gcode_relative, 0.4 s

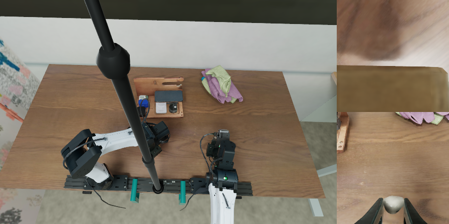R 191 -261 149, 83 -5 -55, -6 -100 0, 18. L 152 48 66, 4 -4 -100, -70 -71 0, 58. Camera -152 -36 1001, 49 0 -87, 3 -100 1

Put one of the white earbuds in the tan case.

T1 G91 G1 X0.0 Y0.0 Z0.0 A0.0 B0.0 C0.0 S14.2
T2 G91 G1 X9.1 Y-20.1 Z1.4 A2.9 B-2.3 C-31.5 S52.6
